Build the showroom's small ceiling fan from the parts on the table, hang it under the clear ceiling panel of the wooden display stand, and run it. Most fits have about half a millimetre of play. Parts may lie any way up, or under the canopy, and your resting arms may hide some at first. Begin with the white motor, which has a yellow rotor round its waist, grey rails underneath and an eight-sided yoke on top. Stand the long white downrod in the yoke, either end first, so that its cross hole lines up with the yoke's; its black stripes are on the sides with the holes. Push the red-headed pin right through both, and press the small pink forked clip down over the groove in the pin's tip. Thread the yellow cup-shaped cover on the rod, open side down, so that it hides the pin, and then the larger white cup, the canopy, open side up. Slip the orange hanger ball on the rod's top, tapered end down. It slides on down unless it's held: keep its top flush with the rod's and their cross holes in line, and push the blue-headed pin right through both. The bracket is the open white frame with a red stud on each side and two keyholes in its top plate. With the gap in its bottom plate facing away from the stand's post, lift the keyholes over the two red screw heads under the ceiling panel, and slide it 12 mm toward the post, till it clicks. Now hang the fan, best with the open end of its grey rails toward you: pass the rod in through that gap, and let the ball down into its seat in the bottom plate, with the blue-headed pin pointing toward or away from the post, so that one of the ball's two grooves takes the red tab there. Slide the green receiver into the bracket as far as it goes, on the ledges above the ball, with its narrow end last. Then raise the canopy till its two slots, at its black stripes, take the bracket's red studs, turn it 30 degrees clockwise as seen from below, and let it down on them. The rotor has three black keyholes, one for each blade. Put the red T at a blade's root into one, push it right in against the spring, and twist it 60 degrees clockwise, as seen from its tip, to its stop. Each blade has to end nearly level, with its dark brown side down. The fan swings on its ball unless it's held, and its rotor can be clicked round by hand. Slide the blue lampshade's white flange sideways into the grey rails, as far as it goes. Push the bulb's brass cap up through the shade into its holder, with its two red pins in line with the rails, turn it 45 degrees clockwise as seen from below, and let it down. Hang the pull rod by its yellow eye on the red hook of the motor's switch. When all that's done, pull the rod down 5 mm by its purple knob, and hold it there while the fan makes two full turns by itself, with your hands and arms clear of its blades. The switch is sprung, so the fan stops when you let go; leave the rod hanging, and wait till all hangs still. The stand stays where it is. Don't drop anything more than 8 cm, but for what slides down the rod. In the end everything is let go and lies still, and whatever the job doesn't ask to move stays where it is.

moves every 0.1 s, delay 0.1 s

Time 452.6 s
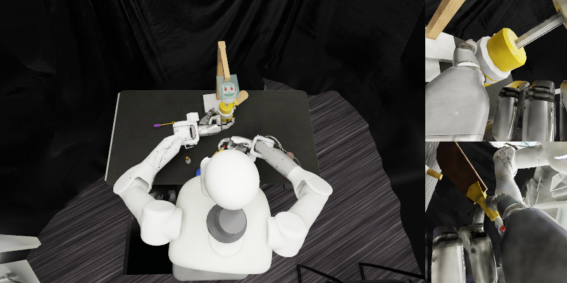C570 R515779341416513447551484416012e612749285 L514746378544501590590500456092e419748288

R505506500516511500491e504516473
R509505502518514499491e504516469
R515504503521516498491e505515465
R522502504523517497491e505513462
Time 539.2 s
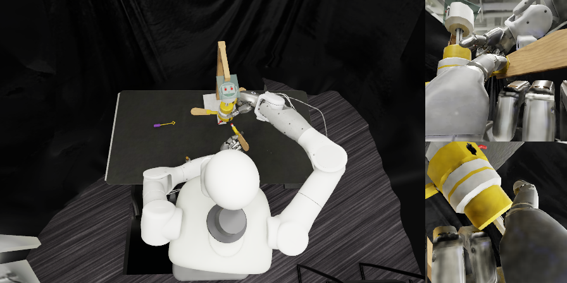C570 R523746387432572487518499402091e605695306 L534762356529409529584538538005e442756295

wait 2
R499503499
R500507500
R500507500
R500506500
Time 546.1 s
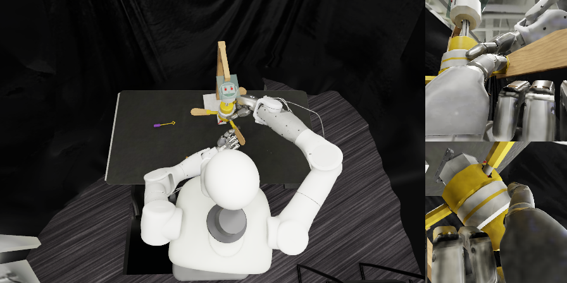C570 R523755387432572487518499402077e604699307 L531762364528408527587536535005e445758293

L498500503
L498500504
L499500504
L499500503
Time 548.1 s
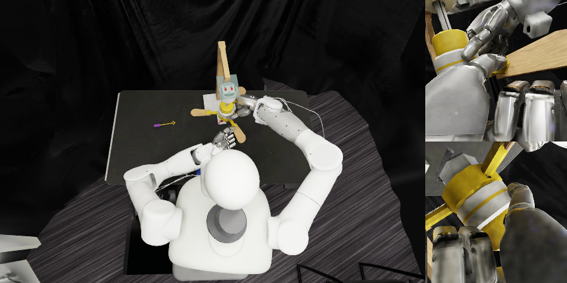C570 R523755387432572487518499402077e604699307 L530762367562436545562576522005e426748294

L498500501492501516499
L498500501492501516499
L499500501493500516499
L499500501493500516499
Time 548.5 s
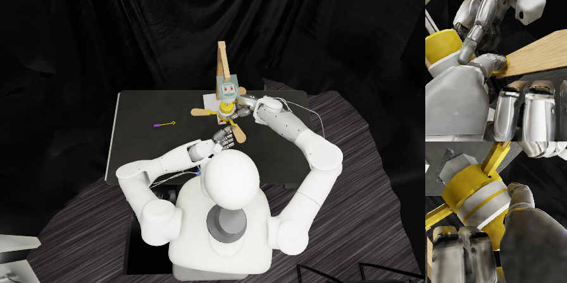C570 R523755387432572487518499402077e604699307 L530762367576460552541591510005e421741296

L499500501492500516499
L500500500493500515499
L501499499494501514499
L500499500497500507499
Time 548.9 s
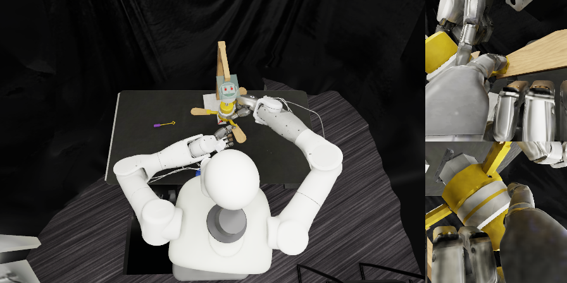C570 R523755387432572487518499402077e604699307 L530762366582485555519598498005e420736300

hold
hold
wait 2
L500500500500500500531
L500500500500500500531
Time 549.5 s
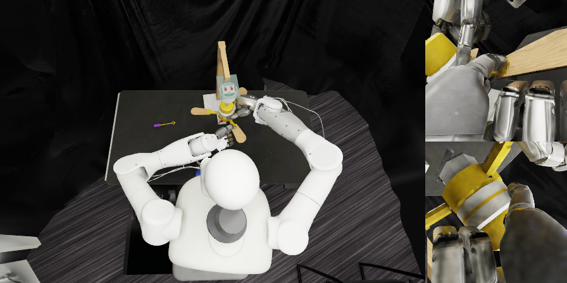C570 R523755387432572487518499402077e604699307 L530762366583489555515599497009e420735302

L500500500500500500517
hold
hold
hold
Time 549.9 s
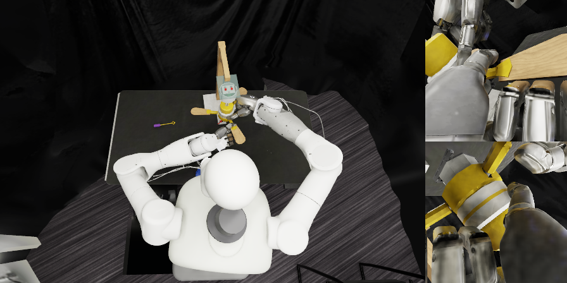C570 R523755387432572487518499402077e604699307 L530762367583489555515599497030e420735301

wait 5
L495500497
L490500495
L487500495
L487500494
L488500494
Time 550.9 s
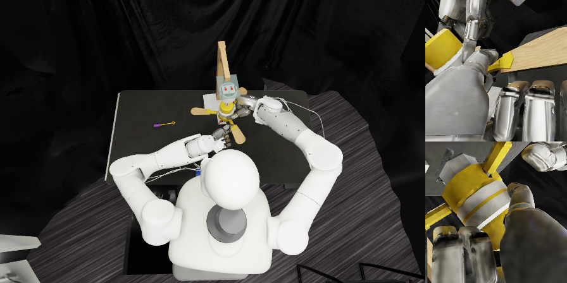C570 R523755387432572487518499402077e604699307 L526762364583489555515599497030e417734299

L488500494e488489496
L491500495e491489498
L490499497
L488500495
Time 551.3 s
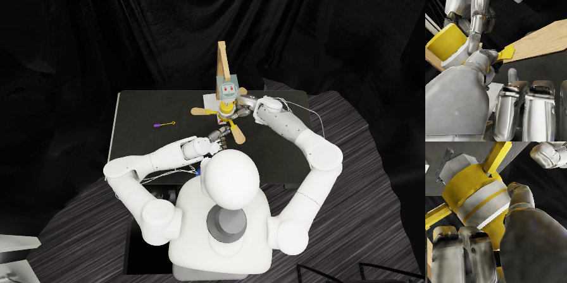C570 R523755387432572487518499402077e604699307 L521762362583489555515599497030e412731297

L487500494
L488500493
L488501494
L487501494
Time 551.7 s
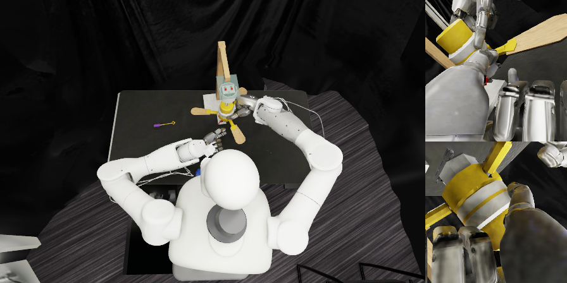C570 R523755387432572487518499402077e604699307 L516762359583489555515599497030e408728293

L490500495
L491500496
L490500495
L489500495
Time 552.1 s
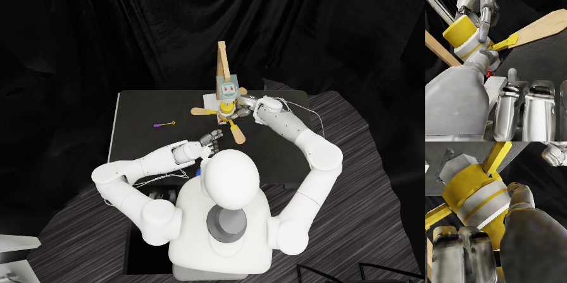C570 R523755387432572487518499402077e604699307 L512762357583489555515599497030e405726290

L490500495
L492501495
L493501496
L493500496
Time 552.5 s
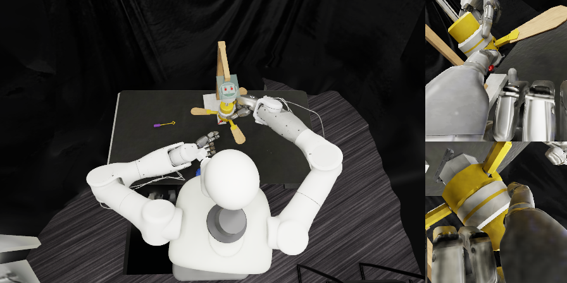C570 R523755387432572487518499402077e604699307 L508762355583489555515599497030e402723287

L493500496
L494500497
L495500498
L497500498
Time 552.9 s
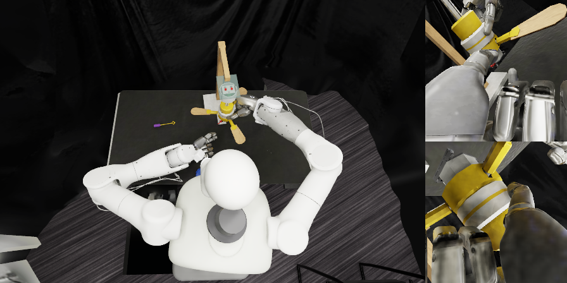C570 R523755387432572487518499402077e604699307 L505762353583489555515599497030e400722285

L497500498500500500540
L497500498500500500540
L497500498500501500540
L496500498500501500526
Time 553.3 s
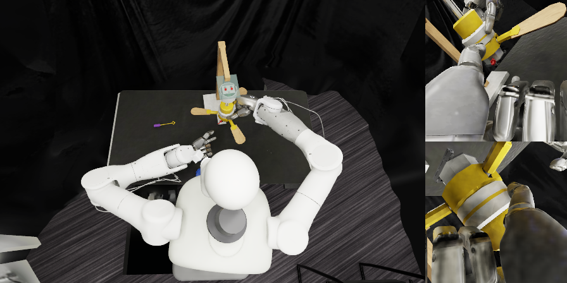C570 R523755387432572487518499402076e604699307 L504762352583489555515599497074e399721284

L496500498500500500511
L496500498
L496500498
L496500498
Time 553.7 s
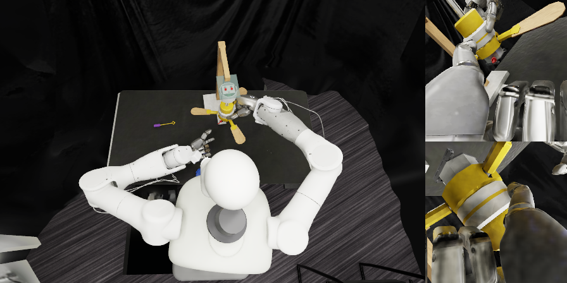C570 R523755387432572487518499402076e604699307 L502762352583489555515599497092e398719283

L497500498
L497500498
L496500497
L497501498
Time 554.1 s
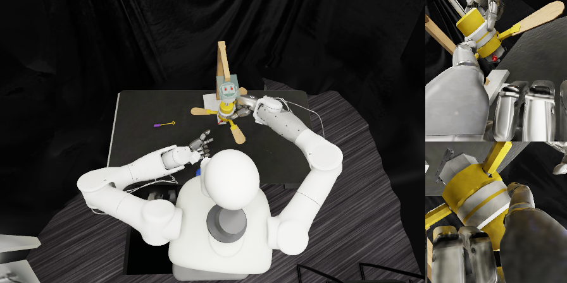C570 R523755387432572487518499402076e604699307 L501762351583489555515599497092e397718282

hold
hold
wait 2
L501503498498500499500e500502500
L505511491492500494500e501507498
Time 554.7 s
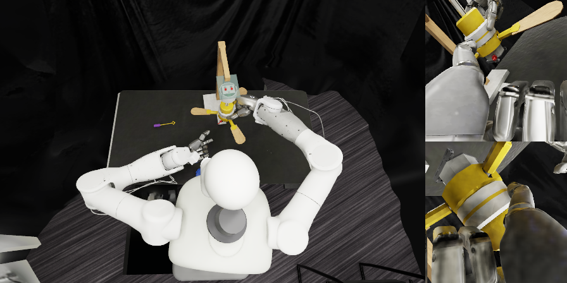C570 R523755387432572487518499402076e604699307 L501762350583489555516599496092e397719281

L510520482485500487500e502513496
L512527475480500482500e503518493
L512530470476498477500e504523489
L510530468473495474500e505527484
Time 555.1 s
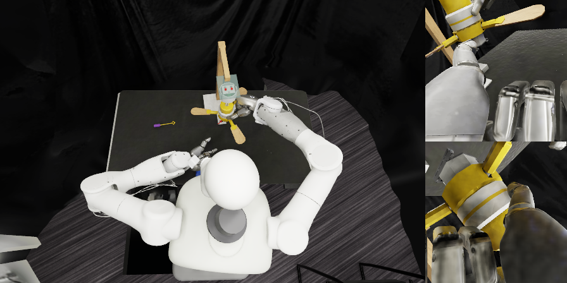C570 R523755387432572487518499402076e604699307 L505772342579484559538589473092e398725278

L505530468472491472500e505528479
L499530471473487470500e506528474
L491531474475483471500e507527470
L483532475477479475500e506523466
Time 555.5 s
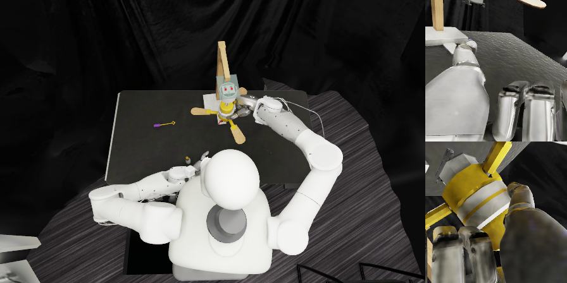C570 R523755387432572487518499402076e604699307 L506785329559479578576547455092e401736268

L476533476479477479500e506518464
L470533476482476482500e506514464
L468531475486477487500e506510467
L471527476489481492500e505506472
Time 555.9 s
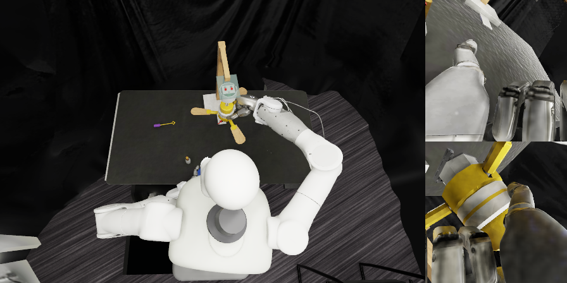C570 R523755387432572487518499402076e604699307 L494799318522490597597508479092e404744254

L478521481492486495500e504504479
L487512489496491497500e503502488
L495504496498497499500e501501495
hold
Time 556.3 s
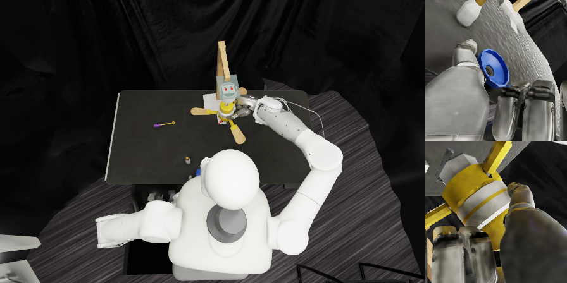C570 R523755387432572487518499402076e604699307 L487806311503499600600500497092e406745246

hold
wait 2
L502503505
L505507509
L505508510
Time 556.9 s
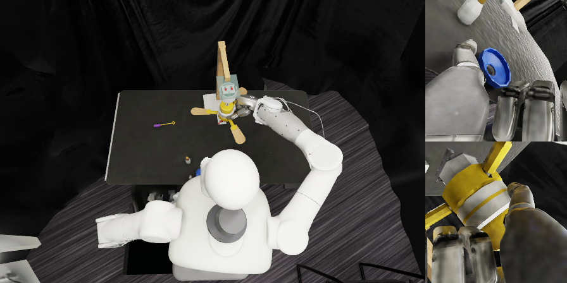C570 R523755387432572487518499402076e604699307 L487808312503500600600500497092e406746246

L503505506
L503504506
L504506507
L503504505
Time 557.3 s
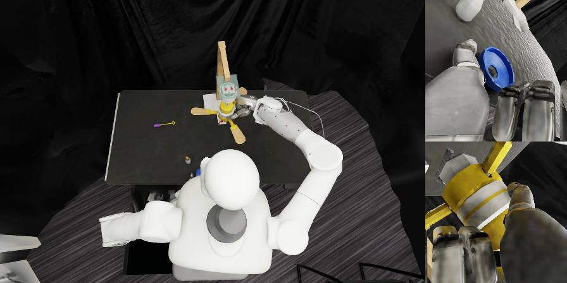C570 R523755387432572487518499402076e604699307 L488810315503500600600500497092e408749247

L502502503501500500491
L501502502501500500491
L501502502500500500488
L501502502500500500492
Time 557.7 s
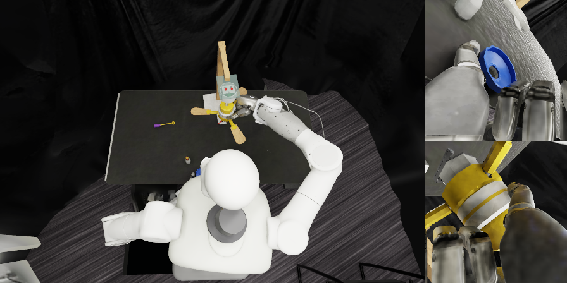C570 R523755387432572487518499402076e604699307 L489812317503499600600501497082e410750247

L501501501500500500460
L501500500500500499460
L500500500500500500460
L500500500500500500460
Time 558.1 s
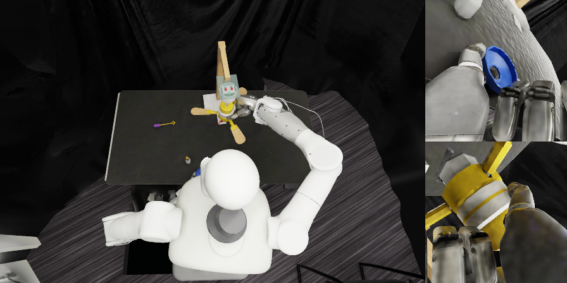C570 R523755387432572487518499402076e604699307 L489812317503499600600500497068e410750248

L500500500500500500460
L500494500
L500488500
L499487500
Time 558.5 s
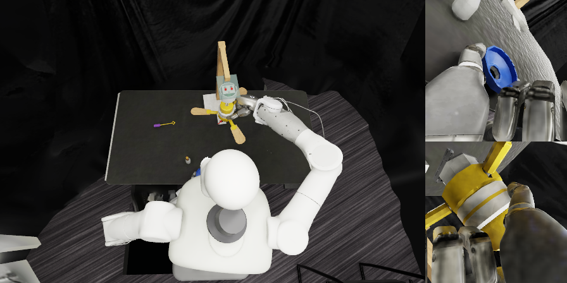C570 R523755387432572487518499402076e604699307 L489810317503499600600500497068e409750248

L499487500
L499487500
L499488500
L499494500
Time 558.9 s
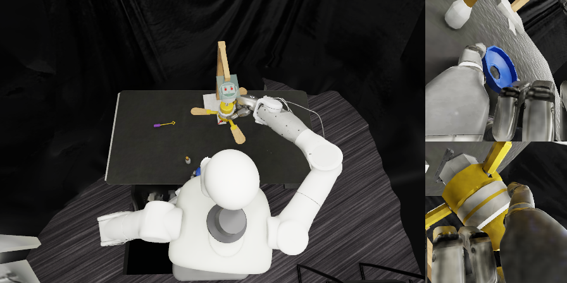C570 R523755387432572487518499402076e604699307 L489804317503499600600500497068e407747248

hold
hold
hold
L501499502501500501490e501501500
L505498505504503503490e502503502
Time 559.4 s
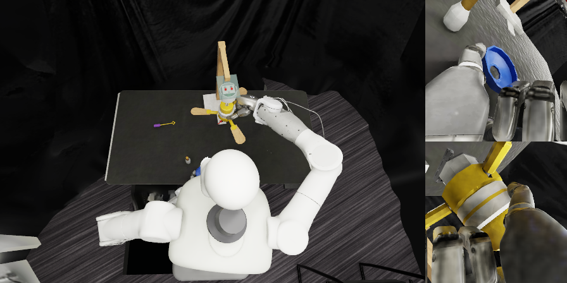C570 R523755387432572487518499402076e604699307 L489803317503499600600501497068e406746248

L510496510507506506490e504505504
L513494515510507509490e505506505
L515494518512508512490e507508506
L515494521514508516490e508509508
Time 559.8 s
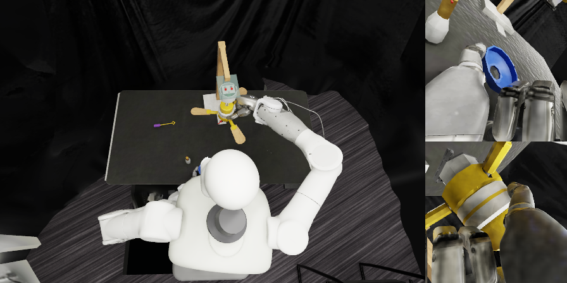C570 R523755387432572487518499402076e604699307 L493802322513488598598514488068e408748250

L514494524516508518490e509509509
L512495527518507519490e510510510
L509495529518504520490e510509510
L506494530517502520490e509508510
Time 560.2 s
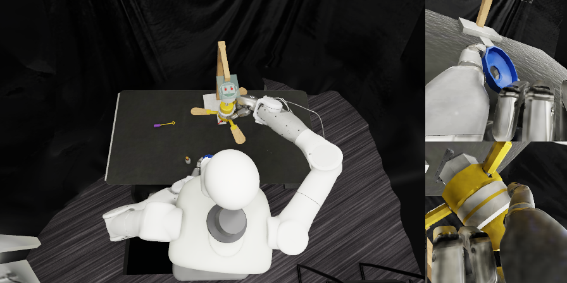C570 R523755387432572487518499402076e604699307 L499799333530470591588546485068e411752253

L503493529517501519490e509507509
L501493527515500518490e508506508
L500494524512499515490e507505507
L499495518510499511490e505504506
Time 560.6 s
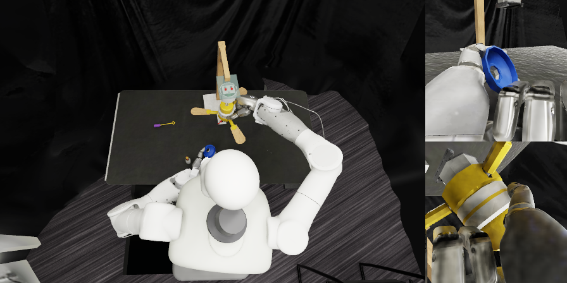C570 R523755387432572487518499402076e604699307 L499797346542461582570571498068e414755257

L500496510506499506490e503502504
L500498504e501501501
hold
hold
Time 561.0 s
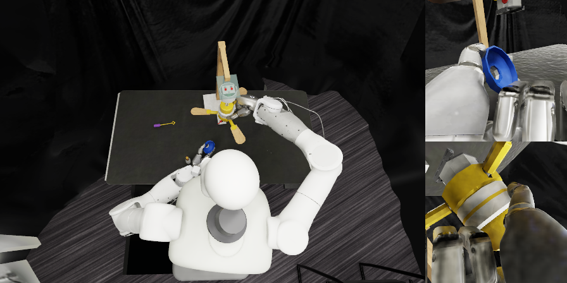C570 R523755387432572487518499402076e604699307 L499795350544458580564577505068e416756259

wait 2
L502501499500501501490e500500500
L506501498501503503490e502501501
L512501496504505506490e503502501
L516501494506506509490e505504501
